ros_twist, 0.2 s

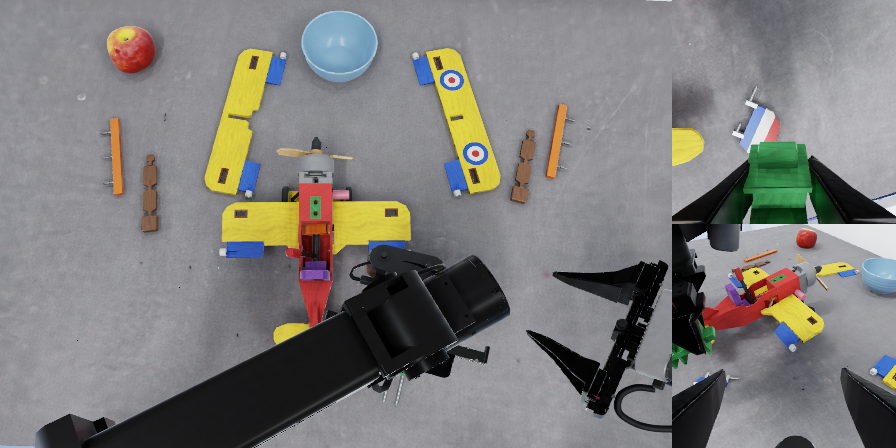R 253 -243 186, 48 80 -37, 86 -51 0, 72. L 223 -89 117, 9 -12 -99, -26 -96 9, 32. Camera 145 -8 766, 32 0 -95, 1 -100 0

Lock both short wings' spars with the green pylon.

right_twist: {linear: {x: 0.002, y: 0.130, z: -0.054}, angular: {x: 0.00, y: 0.00, z: 0.00}}
right_gripper: {position: 0.073}
left_twist: {linear: {x: 0.103, y: 0.080, z: 0.158}, angular: {x: -0.61, y: -0.73, z: -0.79}}
left_gripper: {position: 0.019}
